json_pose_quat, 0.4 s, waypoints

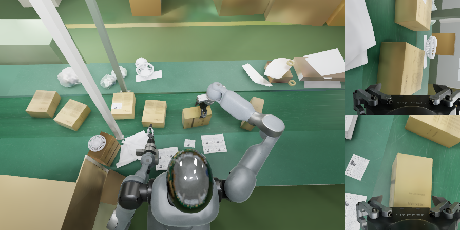R 562 -145 206, 10 24 -96, 96 23 16, 97. L 463 188 138, 90 1 -44, 44 5 90, 102. Camera -96 50 1336, 49 -1 -87, -3 -100 0
{"right": {"position": [0.562, -0.145, 0.206], "rotation": [0.035, -0.609, -0.782, -0.128], "gripper": 0.097}, "left": {"position": [0.463, 0.188, 0.138], "rotation": [0.380, 0.583, 0.616, 0.370], "gripper": 0.102}}

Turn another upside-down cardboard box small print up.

{"right": {"position": [0.570, -0.125, 0.206], "rotation": [-0.022, -0.622, -0.782, -0.034], "gripper": 0.101}, "left": {"position": [0.463, 0.187, 0.139], "rotation": [0.380, 0.583, 0.616, 0.369]}}
